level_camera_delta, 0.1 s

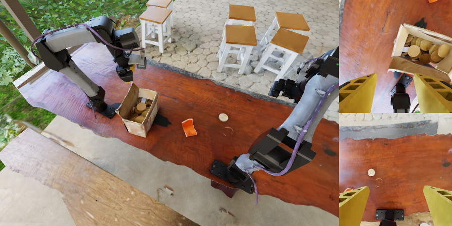R 462 476 396, 22 89 41, 89 0 -46, 93. L -181 533 588, 24 97 6, 3 5 -100, 60. Camera 781, 0 83 56, 100 0 0

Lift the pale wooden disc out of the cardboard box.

L512511472503513507499
